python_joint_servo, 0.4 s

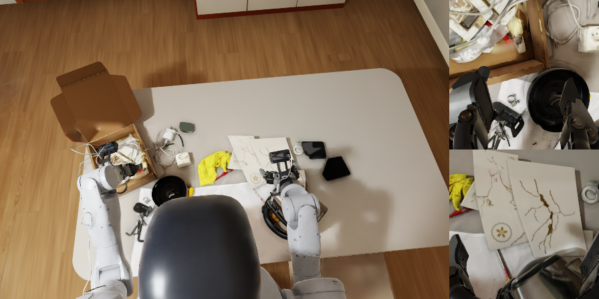R joints -90 -80 94 -126 -77 -3 64, 454 -249 200, 79 11 -60, 13 -99 -1, 121. L joints 66 -78 -98 -100 67 10 -87, 496 311 166, 49 -12 -86, 18 -95 24, 68. Camera 74 -46 1225, 41 -1 -91, -6 -100 -2
right.servo_j([-1.563, -1.396, 1.633, -2.196, -1.339, -0.056, 1.120])
right.gripper.move(0.121)
left.servo_j([1.146, -1.362, -1.704, -1.742, 1.176, 0.177, -1.525])
left.gripper.move(0.068)

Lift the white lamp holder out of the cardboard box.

left.servo_j([0.761, -1.156, -1.251, -1.182, 0.896, 0.641, -1.500])
left.gripper.move(0.027)
